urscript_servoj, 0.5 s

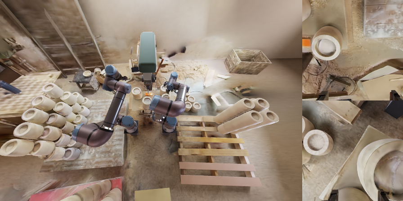R joints 67 -99 124 -114 -90 -55, 406 -263 486, 0 0 -100, -53 85 0, 60. L joints 73 -125 111 -103 -80 -14, 382 298 750, 48 2 -88, -1 100 2, 88. Camera -340 -8 1534, 51 -1 -86, -1 -100 0
servoj([1.1608, -1.7354, 2.1627, -1.9880, -1.5790, -0.9526]) # right
rq_move(79) # right
servoj([1.2718, -2.1878, 1.9406, -1.7965, -1.4035, -0.2514]) # left
rq_move(0) # left

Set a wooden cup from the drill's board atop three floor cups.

servoj([1.1743, -1.7885, 2.2097, -1.9817, -1.5785, -0.9040]) # right
rq_move(80) # right
